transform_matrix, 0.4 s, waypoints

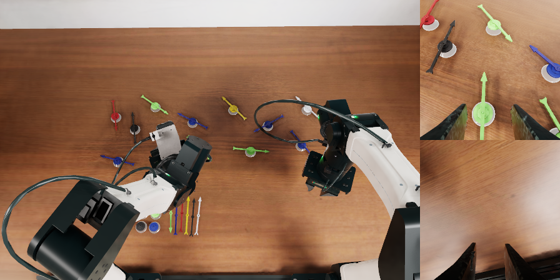R 220 -215 89, -18 6 -98, -41 -91 2, 25. L 341 146 49, 72 28 -64, 36 -93 0, 40. Camera 9 28 897, 38 1 -92, 0 -100 -1
right matrix: 0.894 -0.412 -0.175 0.220 -0.408 -0.911 0.061 -0.215 -0.185 0.017 -0.983 0.089; gripper: 0.025
left matrix: 0.598 0.357 0.718 0.341 0.227 -0.934 0.276 0.146 0.769 -0.002 -0.639 0.049; gripper: 0.040

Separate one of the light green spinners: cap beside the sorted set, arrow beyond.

right gripper: 0.024
left matrix: 0.615 0.354 0.704 0.343 0.216 -0.935 0.282 0.152 0.758 -0.021 -0.652 0.018; gripper: 0.039
